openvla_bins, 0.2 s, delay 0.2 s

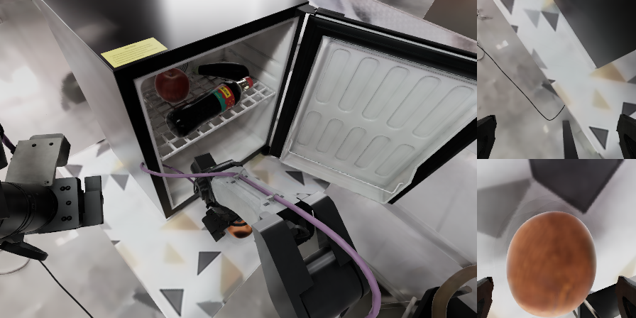R -6 164 673, 19 48 86, 79 -60 15, 88. L -272 72 391, -19 14 97, 97 -10 21, 90. Camera 697, 8 -60 -80

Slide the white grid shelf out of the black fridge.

130 112 126 149 112 119 254 128 128 128 128 128 128 255
